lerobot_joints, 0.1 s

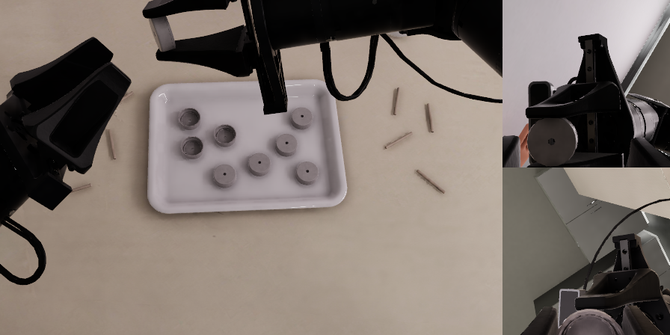R joints 28 104 -83 82 64 20, 290 65 337, -6 97 -25, -49 -25 -84, 28. L joints -28 65 -17 21 -68 -48, 246 113 340, 64 -68 37, -75 -44 50, 51. Camera 6 -1 696, 42 -1 -91, 4 -100 3
{"right_j1.pos": 28.0, "right_j2.pos": 104.4, "right_j3.pos": -82.7, "right_j4.pos": 81.7, "right_j5.pos": 64.5, "right_j6.pos": 20.3, "right_grip.pos": 28, "left_j1.pos": -27.8, "left_j2.pos": 65.4, "left_j3.pos": -16.7, "left_j4.pos": 21.2, "left_j5.pos": -68.0, "left_j6.pos": -47.5, "left_grip.pos": 52}

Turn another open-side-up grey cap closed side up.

{"right_j1.pos": 29.7, "right_j2.pos": 103.1, "right_j3.pos": -83.3, "right_j4.pos": 82.6, "right_j5.pos": 63.9, "right_j6.pos": 20.4, "right_grip.pos": 18, "left_j1.pos": -28.4, "left_j2.pos": 66.0, "left_j3.pos": -17.7, "left_j4.pos": 20.8, "left_j5.pos": -67.2, "left_j6.pos": -47.5, "left_grip.pos": 52}
